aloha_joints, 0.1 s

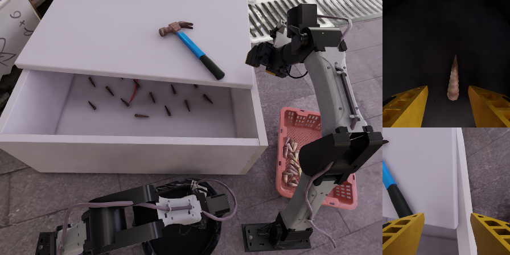R joints 1 118 125 -69 -12 18, 491 -262 369, 46 23 -86, -15 -93 -33, 62. L joints -78 128 71 -34 0 -60, 78 -45 50, 1 2 -100, -31 -95 -2, 55. Camera 13 12 926, 43 -8 -90, -4 -100 7
[-1.364, 2.232, 1.241, -0.599, 0.001, -1.049, 0.58, 0.017, 2.061, 2.181, -1.200, -0.216, 0.313, 0.66]

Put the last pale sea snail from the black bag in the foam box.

[-1.379, 2.258, 1.248, -0.573, 0.006, -1.063, 0.59, 0.031, 2.106, 2.206, -1.206, -0.227, 0.312, 0.66]
